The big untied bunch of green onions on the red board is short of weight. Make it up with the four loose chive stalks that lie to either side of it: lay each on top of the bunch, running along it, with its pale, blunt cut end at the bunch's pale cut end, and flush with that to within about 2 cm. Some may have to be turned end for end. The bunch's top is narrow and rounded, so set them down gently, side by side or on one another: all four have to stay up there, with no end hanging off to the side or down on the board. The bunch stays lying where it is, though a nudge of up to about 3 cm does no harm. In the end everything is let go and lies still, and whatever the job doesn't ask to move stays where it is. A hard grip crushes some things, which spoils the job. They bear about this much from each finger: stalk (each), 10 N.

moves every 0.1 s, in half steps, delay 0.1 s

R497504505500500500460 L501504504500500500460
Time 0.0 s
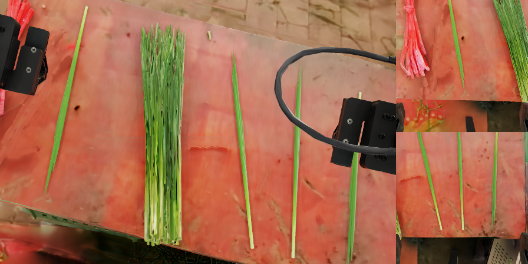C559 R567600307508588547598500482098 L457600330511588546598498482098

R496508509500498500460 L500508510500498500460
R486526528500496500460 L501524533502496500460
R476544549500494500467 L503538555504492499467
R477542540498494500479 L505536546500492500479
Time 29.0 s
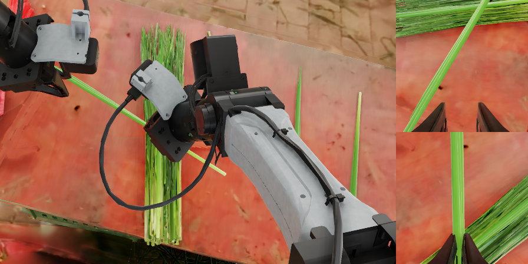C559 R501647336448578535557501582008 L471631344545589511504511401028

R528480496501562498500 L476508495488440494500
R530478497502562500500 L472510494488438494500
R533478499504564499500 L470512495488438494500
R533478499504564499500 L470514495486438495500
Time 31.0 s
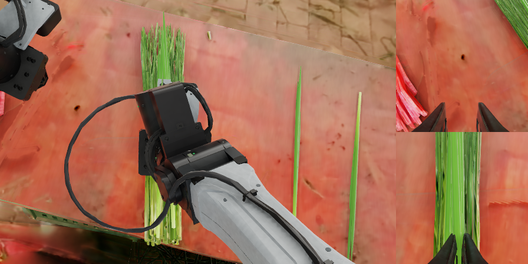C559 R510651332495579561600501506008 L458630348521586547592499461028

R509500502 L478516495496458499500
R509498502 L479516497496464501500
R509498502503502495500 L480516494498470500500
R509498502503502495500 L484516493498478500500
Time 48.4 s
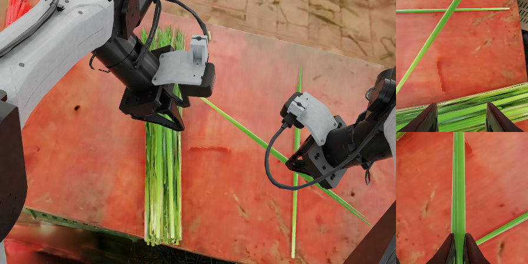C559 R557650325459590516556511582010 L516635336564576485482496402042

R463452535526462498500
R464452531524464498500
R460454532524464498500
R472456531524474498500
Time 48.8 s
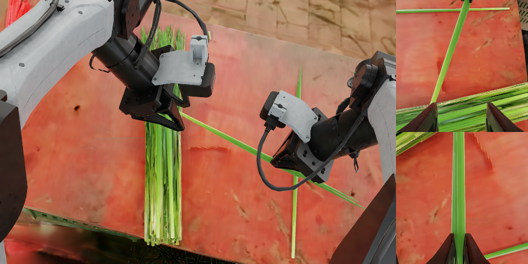C559 R552650325456589510542510590010 L516635336564576485482496402042

R479456532522478499500
R480456529522480499500
R478458530522478499500
R478458528520478499500
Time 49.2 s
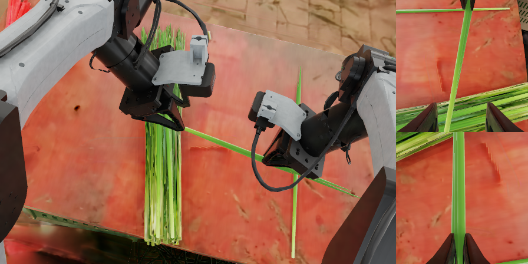C559 R549649326455589506532509594010 L516635336564576485482496402042

R478458530520480499500
R484458530522484499500
R486458530522488499500
R488458527520488499500
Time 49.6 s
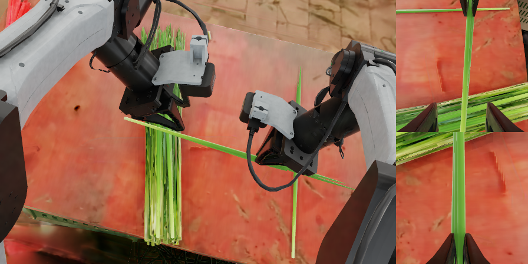C559 R546649326454589503524509597010 L516635336564576485482496402042

R488460527520490499500
R492460529520492499500
R494460528520496499500
R494460528520496499500
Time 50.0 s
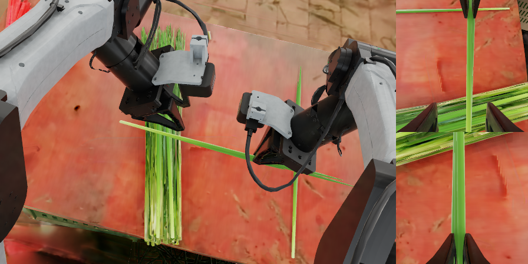C559 R545649326454589501520509597010 L516635336564576485482496402042

R496460528518496500500
R495464522516498500500
R495474514513498501500
R495480505509500502500
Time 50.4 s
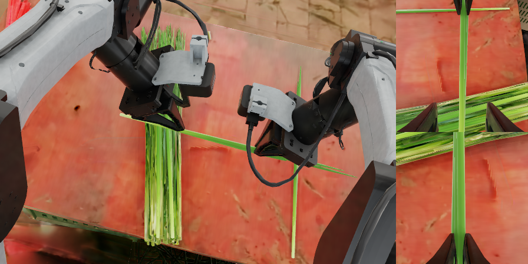C559 R545647329455589505519505598010 L516635336564576485482496402042

R497482503506500501500
R499484502506500501500
R499488502
R500494500
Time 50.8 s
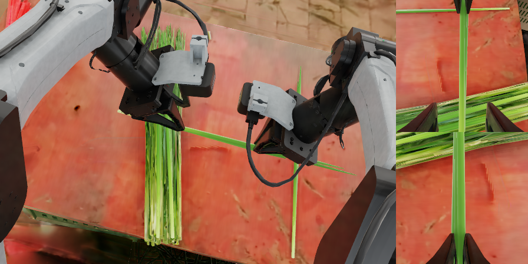C559 R545645329454589507519502598010 L516635336564576485482496402042

hold
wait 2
L504500501
L510502500
L515508501
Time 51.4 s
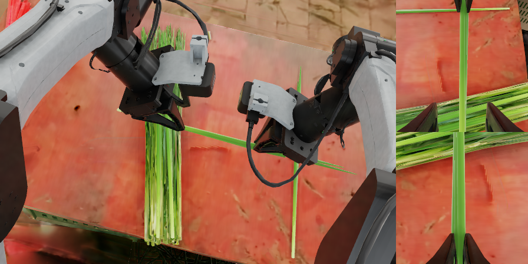C559 R544644329454588507519502598010 L516635336564576486482497402042

L516514498
L512524497496500501500
L507532496495500503500
L503526497493498504500
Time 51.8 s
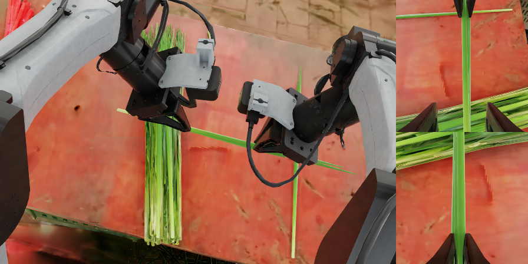C559 R544644329454588507519502598010 L518636336564575487480500402042

L501528498493498504500
L500532500493498504500
L500536498493498504500
L500536498493498504500
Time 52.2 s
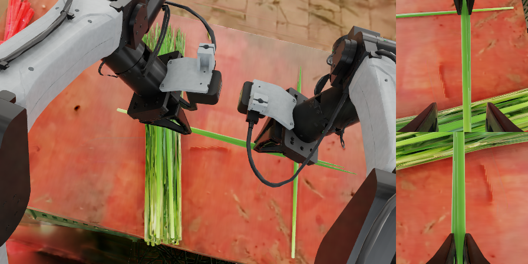C559 R544644329454588507519502598010 L519638336564575487480500402042

L500538498493498504500
L500532498493498504500
L500526498491498504500
L500524498491498504500
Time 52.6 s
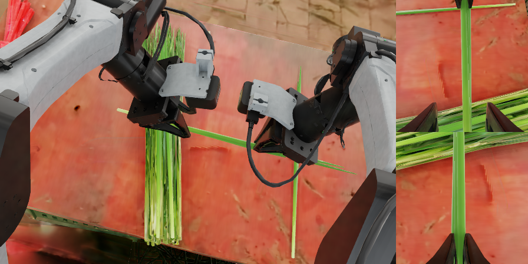C559 R544644329454588507519502598010 L519640336564575487480500402042

L500522500492498502500
L500522498492498502500
L500522498492498502500
L500520500492498502500
L500516500492498502500
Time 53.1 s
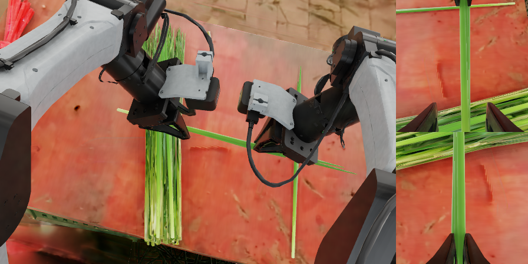C559 R544644329454588507519502598010 L519641336564575486480499402042

L500512500
hold
hold
hold
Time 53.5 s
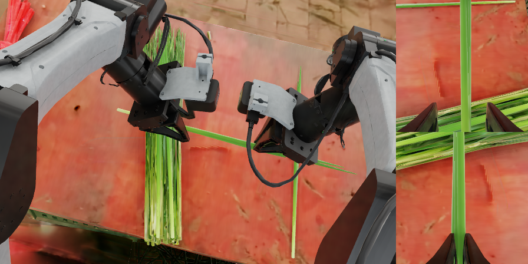C559 R544644329454588507519502598010 L519643336564576485480497402042

L500498500500500500465
L500498500500500500465
L500498500500500500486
hold
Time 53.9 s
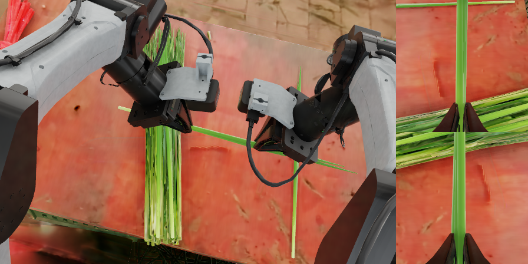C559 R545644330454588508519500598010 L519643336563576484480496402007

hold
hold
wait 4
R500500500500500500524
R500500500500500500524
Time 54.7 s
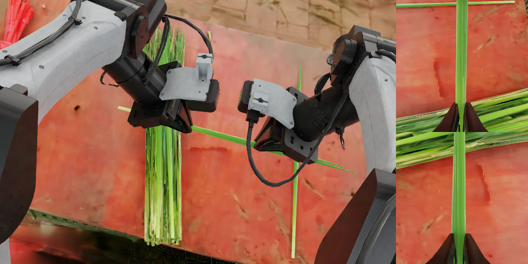C559 R545644329454588508519501598015 L519643336563576484480496402007

R500502502500500500512
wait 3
R500492502504500499500
R500482502506500499500
R500468500512500497500
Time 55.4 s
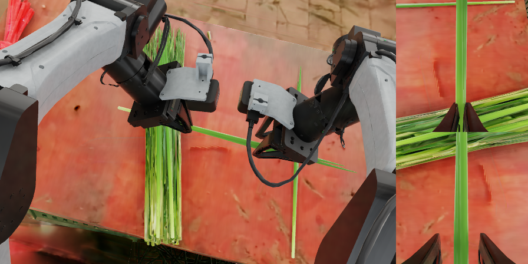C559 R545644329454588508519501598033 L519643336563576484481496402007

R500458498516500496500
R499448496518500496500 L500498502502498500500
R497448495518500496500 L500498500502494500500
R500468498512504497493 L498500499500482500500
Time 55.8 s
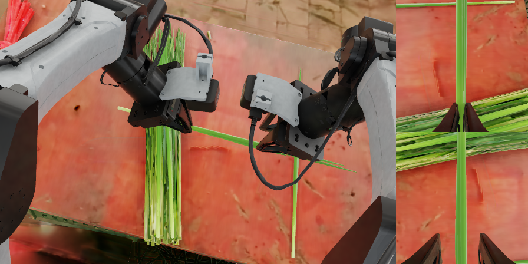C559 R544637329456588516518492598033 L519643336564576485481496402007

R502486501506506499493 L494500491500472500500
R511500504498518500500 L490494482499460502500
R519506510494530501500 L489484480499452502500
R525508511493544504500 L489486480497448503500
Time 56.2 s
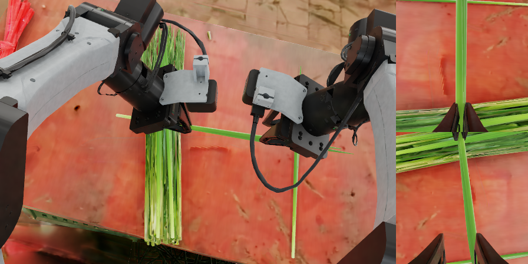C559 R545633329457588521521487597027 L519645337566575495495499400007

R533510509491552504500 L485494481493446504500
R539510507489558505500 L483500481493444504500
R539512507487560505500 L482500484493442504500
R539512507487560505500 L482498484495440505500
